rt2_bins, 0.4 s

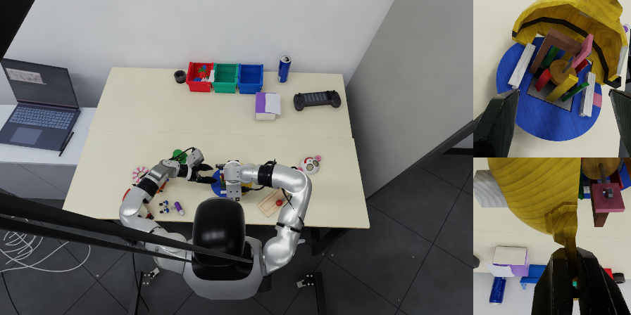R 320 -13 162, 51 0 -86, -4 100 -2, 6. L 313 70 119, 11 -86 -50, -87 -32 37, 64. Camera -110 -47 1058, 47 3 -88, 2 -100 -2

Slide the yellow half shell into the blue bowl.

0 128 122 128 128 128 128 255 128 128 128 128 128 128 58
